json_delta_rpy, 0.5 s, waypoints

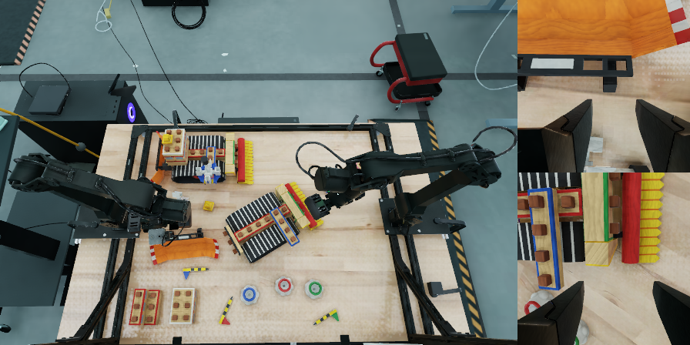R -11 -176 172, -2 30 -95, 46 -84 -28, 49. L -39 298 81, -6 1 -100, -10 99 1, 32. Camera -304 19 1016, 43 -1 -90, -1 -100 0

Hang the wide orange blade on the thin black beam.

{"right": {"position": {"x": 0.0, "y": 0.0, "z": 0.1}, "grip": 0.62}, "left": {"position": {"x": -3.5, "y": -0.9, "z": -59.0}, "rotation": {"roll": -0.6, "pitch": 0.0, "yaw": 0.0}, "grip": 0.39}}
